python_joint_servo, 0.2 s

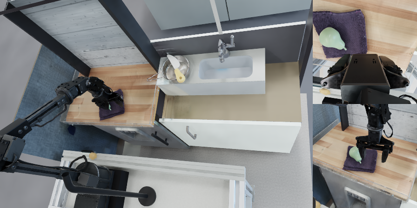R joints -9 0 36 2 55 -21, 246 -37 71, -2 1 -100, 18 -98 -1, 52. Camera -11 -501 700, 34 41 -85, 13 -91 -39
arm.servo_j([-0.149, -0.005, 0.625, 0.033, 0.953, -0.360])
arm.gripper.move(0.052)

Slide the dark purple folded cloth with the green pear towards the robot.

arm.servo_j([-0.154, -0.134, 0.558, 0.022, 1.140, -0.358])
arm.gripper.move(0.056)
